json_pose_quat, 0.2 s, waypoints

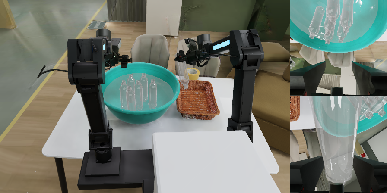R 524 -118 314, 67 51 -54, -32 86 40, 49. L 406 203 357, 66 -29 -69, 32 94 -9, 55. Camera -466 128 847, 78 -5 -62, -5 -100 1
{"right": {"position": [0.524, -0.118, 0.314], "rotation": [0.403, -0.065, 0.875, 0.259], "gripper": 0.049}, "left": {"position": [0.406, 0.203, 0.357], "rotation": [0.379, 0.132, 0.910, -0.105], "gripper": 0.055}}

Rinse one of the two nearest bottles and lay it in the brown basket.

{"right": {"position": [0.530, -0.143, 0.289], "rotation": [0.350, -0.032, 0.903, 0.249], "gripper": 0.008}, "left": {"position": [0.413, 0.191, 0.340], "rotation": [0.379, 0.129, 0.912, -0.091], "gripper": 0.056}}
